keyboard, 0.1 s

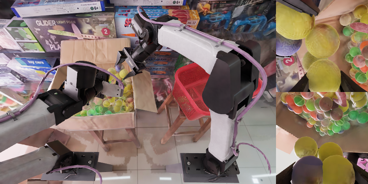R -71 415 354, -70 70 -15, 56 40 -72, 59. L -133 430 336, 22 53 82, -22 84 -49, 32. Camera 1421, -1 85 52, 100 1 0

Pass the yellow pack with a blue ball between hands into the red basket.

R> r1 x40 L> r1 z31
